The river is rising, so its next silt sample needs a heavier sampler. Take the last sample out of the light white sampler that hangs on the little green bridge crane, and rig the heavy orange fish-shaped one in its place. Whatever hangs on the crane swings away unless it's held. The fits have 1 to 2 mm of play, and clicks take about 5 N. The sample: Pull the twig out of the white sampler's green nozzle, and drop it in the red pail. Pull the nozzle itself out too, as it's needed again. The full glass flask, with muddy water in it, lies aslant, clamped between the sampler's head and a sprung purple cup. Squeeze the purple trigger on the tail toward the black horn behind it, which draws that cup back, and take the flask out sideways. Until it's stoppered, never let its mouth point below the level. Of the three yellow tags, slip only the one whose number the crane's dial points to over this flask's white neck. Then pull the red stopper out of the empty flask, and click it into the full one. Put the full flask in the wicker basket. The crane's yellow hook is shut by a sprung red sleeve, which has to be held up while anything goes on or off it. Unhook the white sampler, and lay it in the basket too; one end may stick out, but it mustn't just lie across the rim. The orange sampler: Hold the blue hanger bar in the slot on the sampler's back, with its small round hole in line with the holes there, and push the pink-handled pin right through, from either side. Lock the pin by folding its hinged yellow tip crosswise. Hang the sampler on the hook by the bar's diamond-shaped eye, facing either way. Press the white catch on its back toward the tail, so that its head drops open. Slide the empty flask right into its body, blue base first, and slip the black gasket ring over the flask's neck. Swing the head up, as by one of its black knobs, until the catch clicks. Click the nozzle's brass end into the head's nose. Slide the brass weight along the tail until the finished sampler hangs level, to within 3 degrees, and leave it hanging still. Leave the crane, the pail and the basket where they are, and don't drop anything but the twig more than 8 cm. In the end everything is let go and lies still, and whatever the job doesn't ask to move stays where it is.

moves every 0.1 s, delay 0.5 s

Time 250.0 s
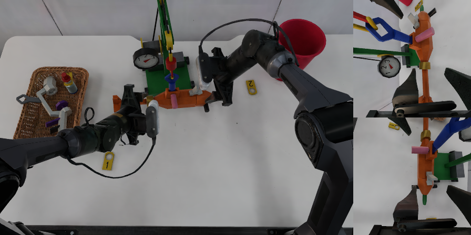C564 R521674359456589506487487598074 L478678348535565567501572430069

hold
hold
hold
hold
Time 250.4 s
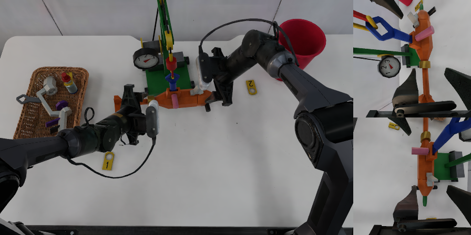C564 R521674359456589506487487598074 L478678348535565567501572430069

hold
hold
hold
hold
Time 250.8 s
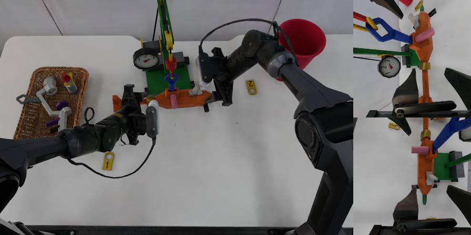C564 R521674359456589506487487598074 L478678348535565567501572430069

hold
hold
hold
hold
hold
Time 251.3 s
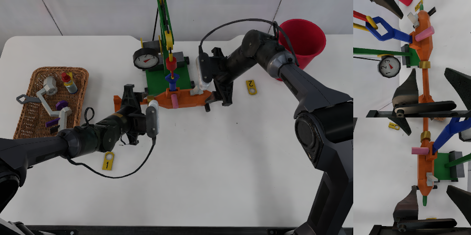C564 R521674359456589506487487598074 L478678348535565567501572430069

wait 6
R497508501498499503500 L502504507499499502481
R494516502495499505500 L505508513499498504481
R491524503492498508500 L507512517499498504490
R489526503491498509500 L508515516498499503500
R490522503494499508500 L509517513
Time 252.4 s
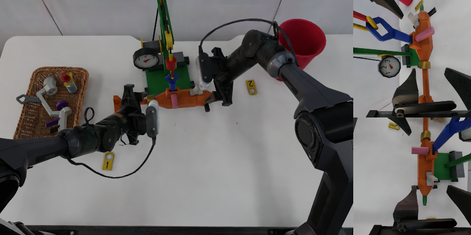C564 R521674359456589506487487598074 L478678348535565567501572430069

R491518502496500506500 L508516511
R492513502499500503500 L506511507
R492512503 L504507504
R495507504 L502504503
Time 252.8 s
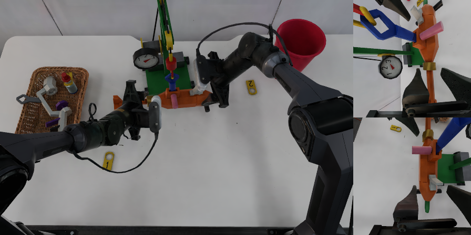C564 R518680359452587499486493599074 L479679353532565569500572431051

R496503504 L502503502
R497500503 L501503501
R498499503 L502503501
R498499503 L501503501
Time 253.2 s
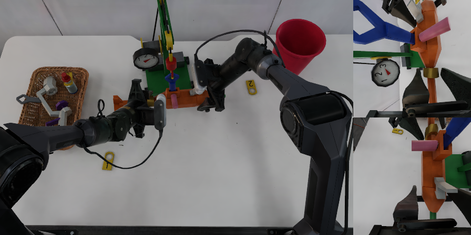C564 R515686359447585493485499599074 L481683355531567568499571430050

R498499502 L501503500
hold
hold
hold
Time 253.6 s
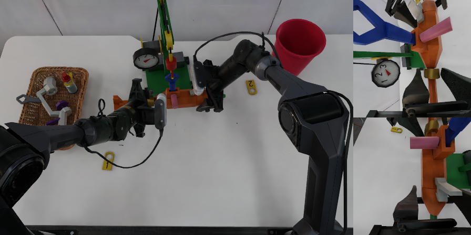C564 R515688360447585494486498599074 L481683356532566568499572430050

hold
hold
R501500500500500500460 L500500500500500500460
R501501500500500500460 L500500500500500500460
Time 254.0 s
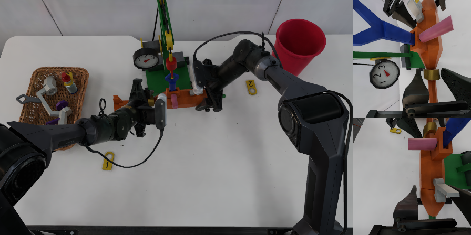C564 R514688360447584495486497599074 L481684356532567567499571430050

R500501500500500500460 L500499500500500500465
R500500500500500500460 L500500500500500500469
R501500500500500500460 L500500500500500500469
R500500500500500500460 L500500500500500500469
hold
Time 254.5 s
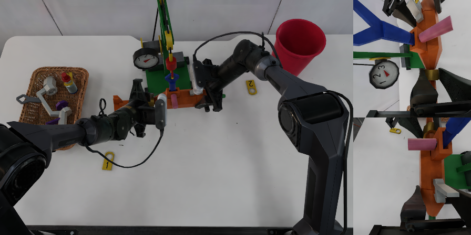C564 R514688360447584495486497599056 L481684356532567567499571430034

hold
R502500500 L499500499
R504500500500500499490 L498500499500500498490
R507499501500500497490 L495502499500500496490
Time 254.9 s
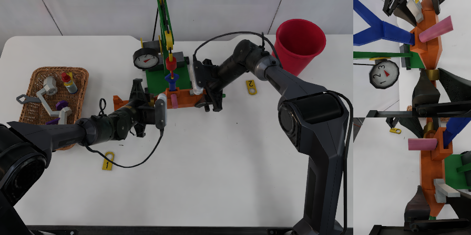C564 R514688360447584495486497599052 L481684356532567567499571430032

R511498501500500495490 L492502498500499494490
R514496502501500493490 L488503498501499493490
R515495501501500491490 L484504498502499493490
R516495502501500491490 L480505498501498493490
R518495503501501491490 L477505498502499494490
R519496503500501492490 L478504498501499495490
R519496503500501493490 L481504498501498496490
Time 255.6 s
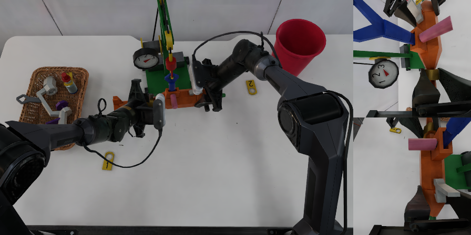C564 R514687360448585495486496599052 L481684355535566567501571429032

R518497503500501494490 L486503499
R517498503500501495490 L489502500
R514499502500501496490 L494502501
R511499502500501496490 L497502501
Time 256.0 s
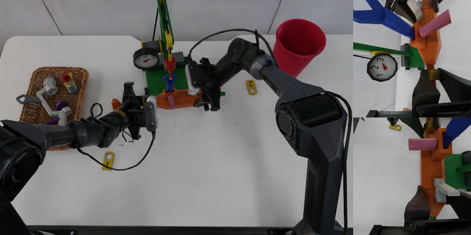C564 R513686360453588497485496599052 L477685355540562568506572431032

R509499502500501496490 L501502502
R506499501500501497490 L504501502
R505499501499501497490 L503501502
R505499500 L501501502
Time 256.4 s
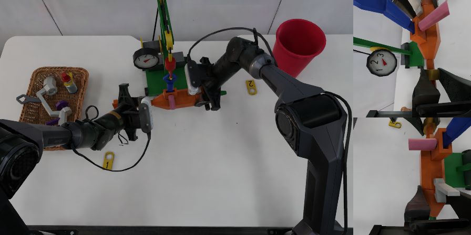C564 R514685360455589497485496599052 L475686354541561568508572431032

R506499500 L499501501
R505499500 L498501501
R505499500 L498502501
R505499500 L498501500
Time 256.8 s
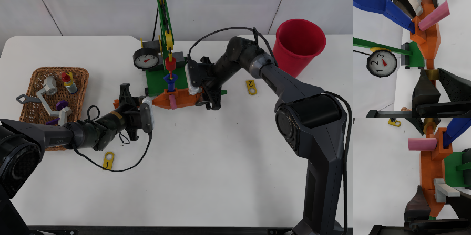C564 R515685360456590497485496599052 L476686355541560569509572431032

R504499500 L499501500
R503499499 L498501500
L498501500
L498501500
